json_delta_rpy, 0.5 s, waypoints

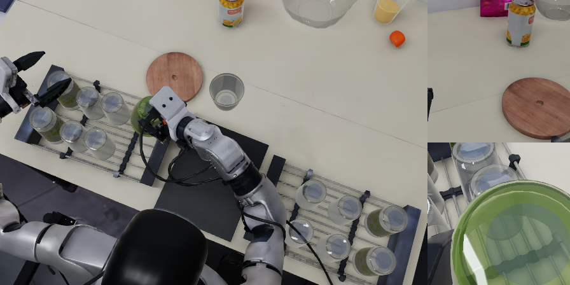R 301 183 170, 21 87 -45, 95 -28 -10, 58. L 284 371 253, 90 -41 -15, -40 -91 6, 82. Camera 41 -69 1020, 27 11 -95, 38 -93 0

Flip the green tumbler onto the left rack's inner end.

{"right": {"position": {"x": 6.2, "y": 28.3, "z": -12.0}, "rotation": {"roll": -7.6, "pitch": -2.2, "yaw": 0.5}, "grip": 0.21}, "left": {"position": {"x": -1.2, "y": 9.5, "z": 8.7}, "rotation": {"roll": 3.6, "pitch": -0.5, "yaw": 2.2}, "grip": 1.00}}
